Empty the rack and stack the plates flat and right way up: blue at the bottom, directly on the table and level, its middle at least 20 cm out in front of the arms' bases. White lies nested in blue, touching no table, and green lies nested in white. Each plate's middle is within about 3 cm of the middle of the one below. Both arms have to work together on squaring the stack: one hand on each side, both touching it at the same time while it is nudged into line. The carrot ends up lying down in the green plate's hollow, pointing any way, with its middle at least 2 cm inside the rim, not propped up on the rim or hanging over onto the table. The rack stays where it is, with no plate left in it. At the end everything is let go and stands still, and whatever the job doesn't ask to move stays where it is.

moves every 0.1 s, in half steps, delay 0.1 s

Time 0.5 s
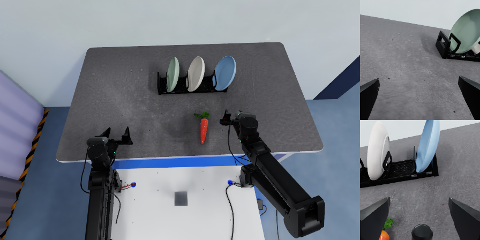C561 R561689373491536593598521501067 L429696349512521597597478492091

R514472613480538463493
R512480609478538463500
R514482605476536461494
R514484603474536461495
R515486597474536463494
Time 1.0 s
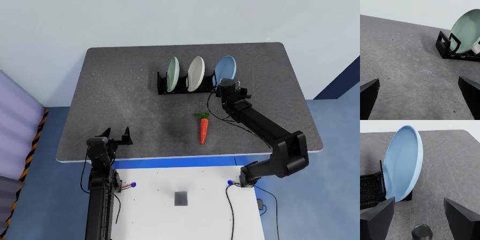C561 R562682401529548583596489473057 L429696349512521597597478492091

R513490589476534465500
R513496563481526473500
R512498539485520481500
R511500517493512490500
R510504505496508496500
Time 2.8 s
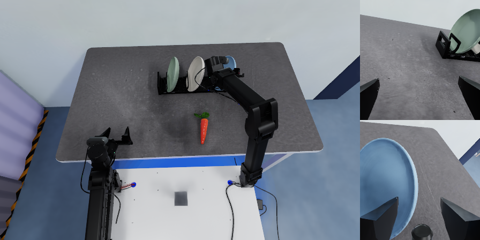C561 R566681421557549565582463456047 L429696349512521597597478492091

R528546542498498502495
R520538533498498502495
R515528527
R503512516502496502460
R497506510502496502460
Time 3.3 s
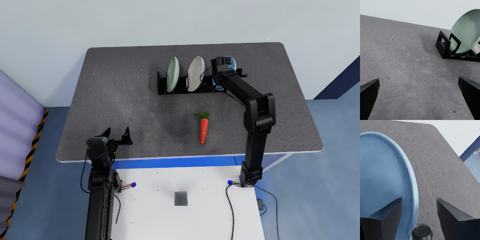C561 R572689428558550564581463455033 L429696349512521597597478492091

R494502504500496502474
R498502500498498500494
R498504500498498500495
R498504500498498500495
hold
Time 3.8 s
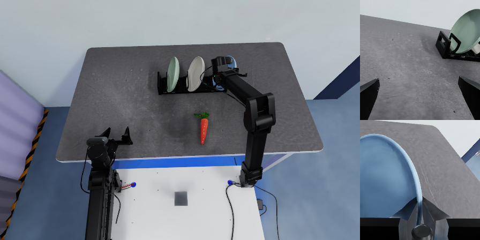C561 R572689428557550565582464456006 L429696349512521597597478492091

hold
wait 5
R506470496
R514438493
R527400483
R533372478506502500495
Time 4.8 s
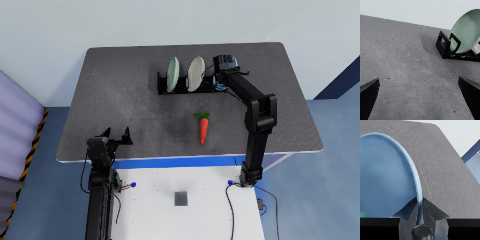C561 R573684427556552564583463458006 L429696349512521597597478492091

R532406430506502504495
R530450385502502506495
R521484363499502510495
R514492361503502514495
R483508369503502522495
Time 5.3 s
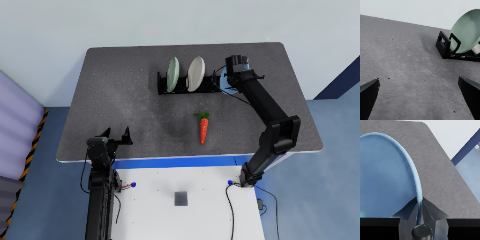C561 R580671401552557564586468459006 L429696349512521597597478492091

R459522380502502530495
R427546402500502538495
R412556419500504542495
R401562437500504544495
R399562444500506544495
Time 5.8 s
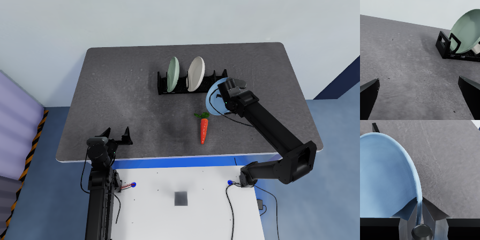C561 R562683377532571562592492462006 L429696349512521597597478492091

R396560452502506544495
R396560454502506544495
R394560456502506544495
R390558458501506546495
R390558458501506546495
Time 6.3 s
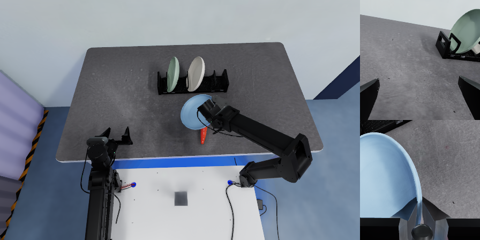C561 R539699365510581558591517461006 L429696349512521597597478492091

R390558460501506546495
R394554464501506546495
R396550466504506544495
R419530478504506534495
R443514489505506526495
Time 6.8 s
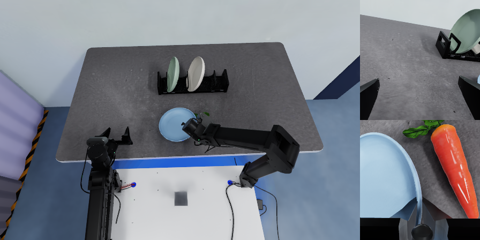C561 R513717353482582554580544459006 L429696349512521597597478492091

R472498502505506516495
R490494505506504508495
R498490508506502502495
R500490506506502502495
R500490506506502500495
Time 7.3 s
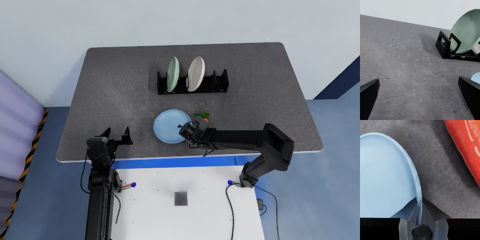C561 R510718352478581555576549458006 L429696349512521597597478492091

R500490508506502500495
R500490508506502500495
R500490508
R498494504
R498496502
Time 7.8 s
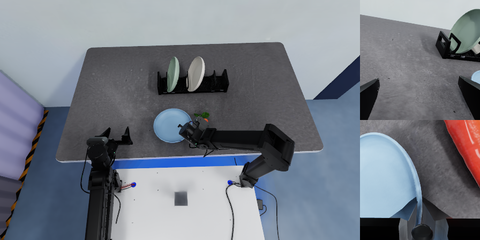C561 R510717353478580557576550458006 L429696349512521597597478492091

hold
hold
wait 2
R500518500
R500538500
R502550498
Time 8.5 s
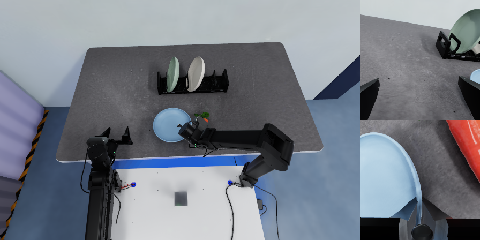C561 R510719353478579557575551459006 L429696349512521597597478492091

R502548498502500500495
R502526500502500500519
R500510500502500500519
R502504498500500500514
R506508496
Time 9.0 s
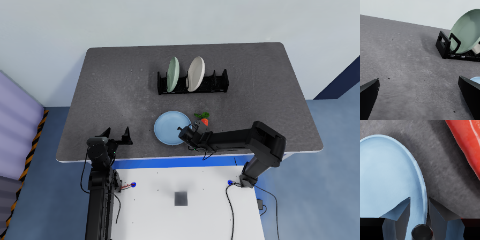C561 R509725354477577559575553460023 L429696349512521597597478492091

R506510494
R508510494
R508508494
R506506494
R502504496
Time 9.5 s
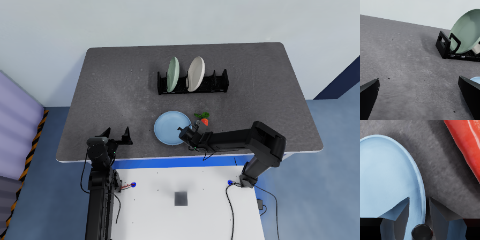C561 R510725354478578559575552459023 L429696349512521597597478492091

R500502498
hold
hold
R512470501500500496507
R526440501500500492507
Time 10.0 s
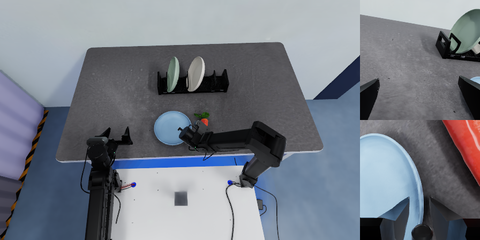C561 R510725353478579558576551459025 L429696349512521597597478492091

R522424543505500474508
R518426581508498454505
R521430601511498443508
R523430601511498439506
R523432601509498438507
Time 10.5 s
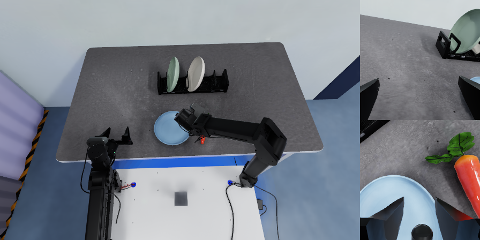C561 R513706371502578562588529461039 L429696349512521597597478492091

R525432601509498438500
R527436602509498436505
R527438602509498436500
R529442602509498436500
R530442604509498436500
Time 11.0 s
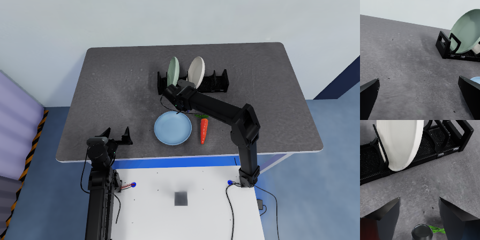C561 R516691396535565568592489463045 L429696349512521597597478492091

R529446600509498438500
R525448593509498440500
R518460569507498452500
R513472547506498466500
R505484522503498482500
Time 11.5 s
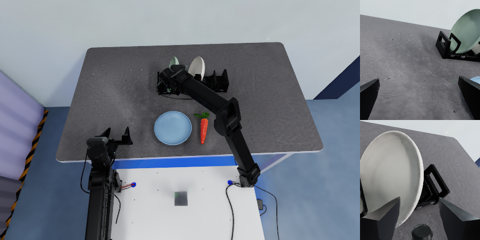C561 R521683415554544572583458463045 L429696349512521597597478492091

R501490510502500492500
R500494504
R500498504
hold
hold
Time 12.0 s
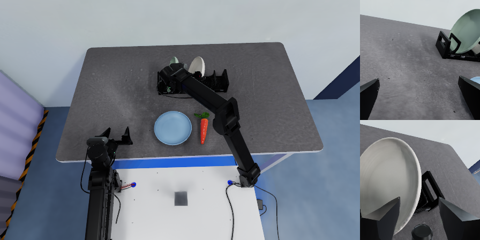C561 R521681417556541572581454464045 L429696349512521597597478492091

hold
hold
hold
hold
R513508517
R524516531502500502500
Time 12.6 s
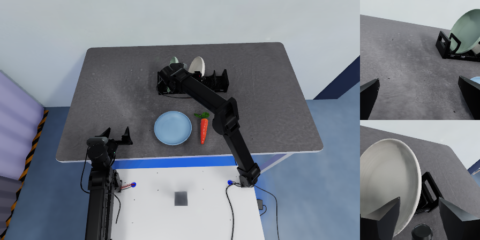C561 R521682418556540572581454463045 L429696349512521597597478492091

R536522546
R535520550502498506500
R524518541502498506494
R516514531502496504494
R503510516500496504460
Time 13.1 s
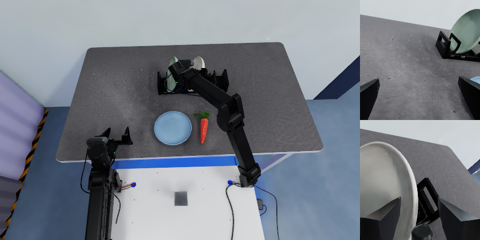C561 R530686428557539572580455461041 L429696349512521597597478492091

R496506506498496504460
R494502502500496504474
R496500500500498500493
R496498502500500502494
R496498500500500502494
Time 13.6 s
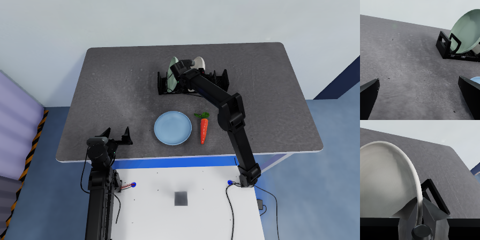C561 R530687428556540572581455462006 L429696349512521597597478492091

hold
hold
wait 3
R504470496
R512440495
R523404489
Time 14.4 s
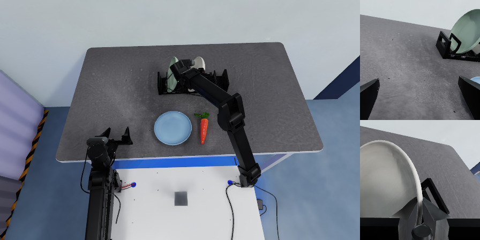C561 R531684427556541572581455463006 L429696349512521597597478492091

R529386486504500504494
R535428448499500518494
R539476412496500534494
R536510394494500544494
R530522393495502548494
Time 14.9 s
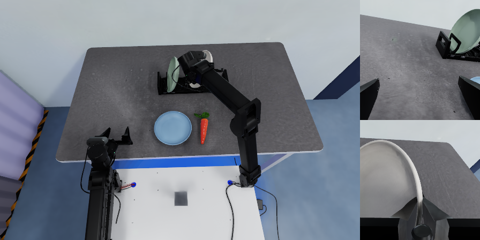C561 R538669413546552572589472463006 L429696349512521597597478492091

R520528393499502550494
R512532394499502550494
R491542399499502550494
R477550401499502548494
R459564408500502544494
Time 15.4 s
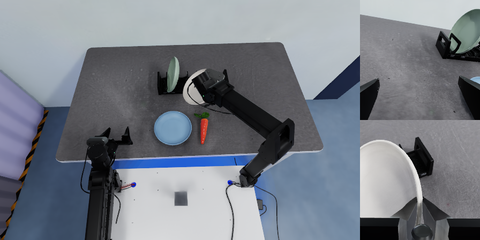C561 R541677388526567570592505461006 L429696349512521597597478492091

R447570415500502542494
R434574426500504538494
R428574432500504536494
R423576436502504534494
R423578438502504532494
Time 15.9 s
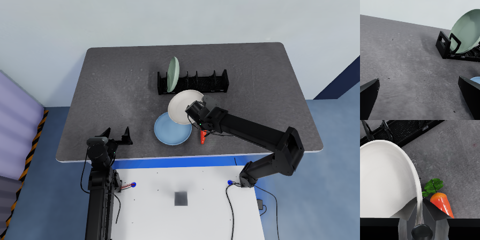C561 R526696368504573568586532460006 L429696349512521597597478492091

R429572442502504530494
R435564446502504530494
R452544463503504522494
R469528478503504514494
R488510493504502506494
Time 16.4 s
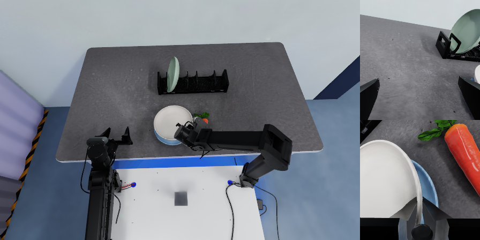C561 R510712354489573567576550458006 L429696349512521597597478492091

hold
R506498506
R508498506
R508498506504500496494
R508498506
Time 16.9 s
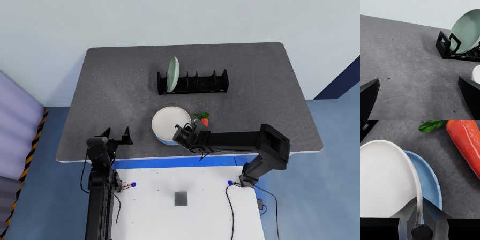C561 R509713353487573567574552458006 L429696349512521597597478492091

R506498504
R502498502
hold
hold
hold
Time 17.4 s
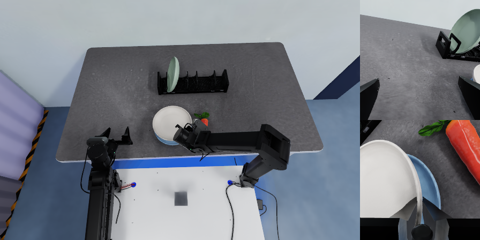C561 R510713353488572568575552458006 L429696349512521597597478492091

R500520500
R500540498
R500548496500500502494
R496542498
R494520500502500504514
R494504500502500504508
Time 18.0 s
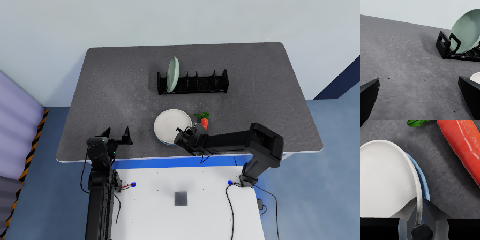C561 R510721353488572569574552459007 L429696349512521597597478492091

R498494496500500502516
R504490494498498498510
R504494494496498498506
R502500494
R500504496
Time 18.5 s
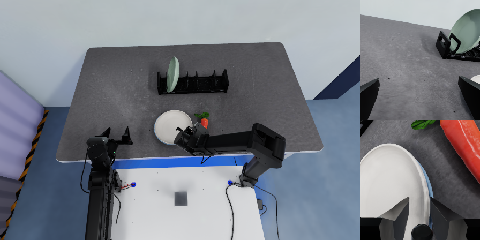C561 R510719353487570570573554459024 L429696349512521597597478492091

R500504496
R498504496
R498504496
R498504496
R498504496
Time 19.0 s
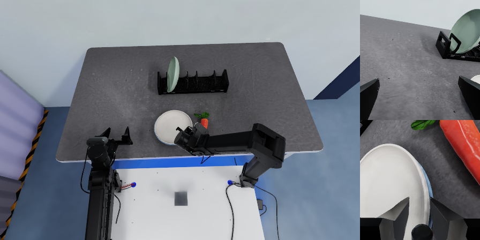C561 R510719353487571569574554459024 L429696349512521597597478492091

R500504498
hold
hold
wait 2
R516474493502496498506 L521494523496506498500
R531448488504492496506 L542488546494510496500
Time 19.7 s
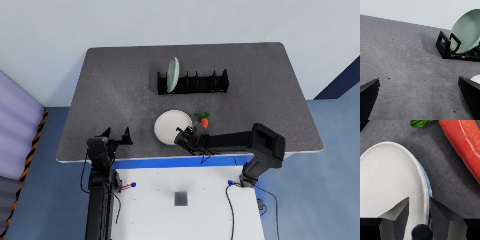C561 R510718353486571569574553459025 L430697350513523596597478492091

R544456496513470489506 L562466575496516494491
R552482503519448481500 L573450596499518490491
R547490511521436477505 L582446605499520488488
R537484512525432479500 L586450605497520488492
R535484512525430479505 L587458603493522488490
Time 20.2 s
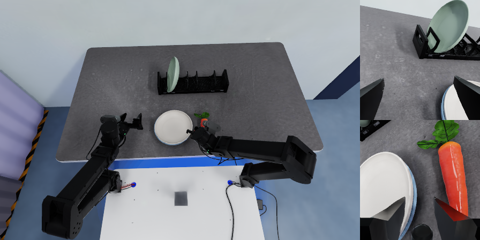C561 R523711354469565569588548494035 L448692372531532590593470478077

R536486508525430479500 L589464599491524487493
R534484506527428481500 L591468597489526489490
R534484506527428481500 L591470595487526489492
R534482504527426479506 L591476595485526489490
R536484502527426479506 L591480593483526489493
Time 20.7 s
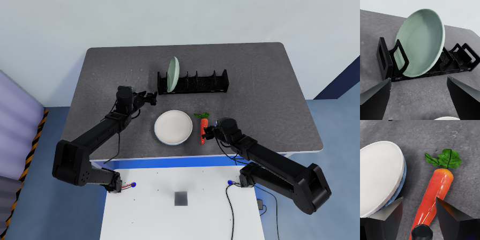C561 R533709356448561560585532541039 L467683395548535580585461466063

R534482500527426481506 L586484585484524491491
R534480502529426484500 L580486578484522493493
R532482500527428483500 L561494557486518495494
R530484498527432485500 L544500536488514495500
R522486495521446491500 L523506515492508498500
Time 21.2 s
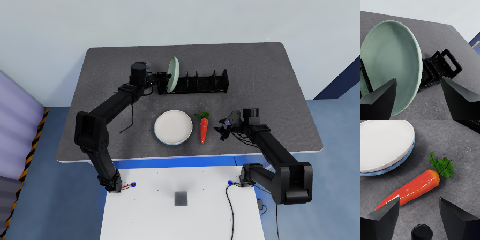C561 R544707359432562538556510582046 L484678414563538568576452457051

R512488495516460495500 L512510505
R502490494510478499500 L506510500
R496492496506490502500 L506508500
R494492498502496504500 L506506500
R494490500502496504500 L506508500
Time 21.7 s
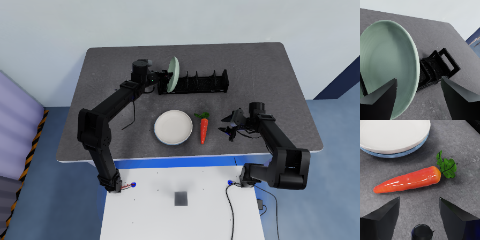C561 R548706358429564528538501593046 L486678415564539566575450457051

R494490500 L504506500
R494490500
R496494500
R496496500
hold
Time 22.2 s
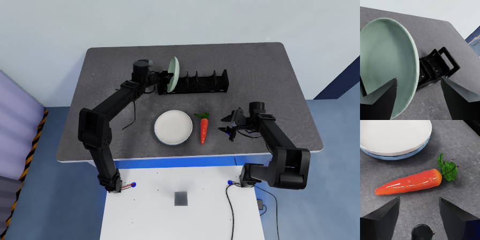C561 R547705358427563528536501593046 L486679415565540565575450456051

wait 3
L513510515
L527520527
L534528536500500502492
L534528540502498504492
L526520535502498504493
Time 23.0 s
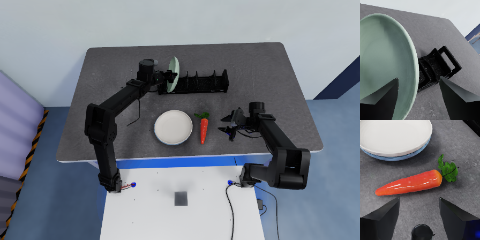C561 R547705358427563528536501593046 L493684421565541564574450456044

L521516527
L507508514502498502460
L500504506502498502460
L498500504502498500474
L498500504502498500493
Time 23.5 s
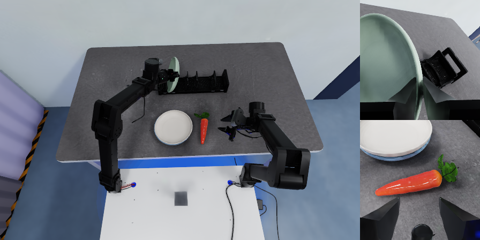C561 R547705358427563528536501593046 L496686424564541564575451456007

L498498504502498500494
L500498502502498500494
L500500502
hold
hold
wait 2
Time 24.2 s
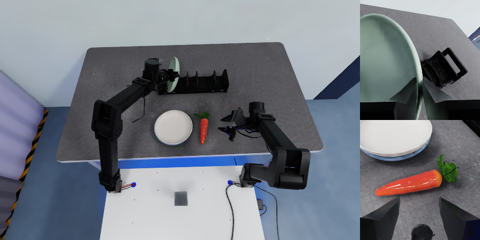C561 R547705358427563528536501593046 L496686424564541564575451456006

L504468498
L510436495
L515398487504504502494
L515374483506506502494
L502422468515522515494
L490482455523538527494
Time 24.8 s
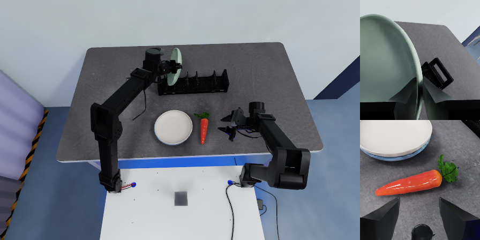C561 R547705358427563528536501593046 L499669423565540565575454453006

L485520453526548535494
L483522453530550536494
L485512449532552534494
L487508449534554532494
L485512445534554532494
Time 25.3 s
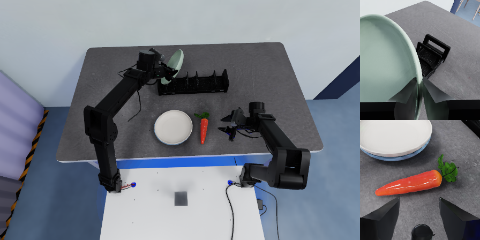C561 R547705358427563528536501593046 L496672413573547549562485423006

L483518443532552534494
L480524431532552532494
L478528421530552532494
L477536407530552530494
L475540399529550528494
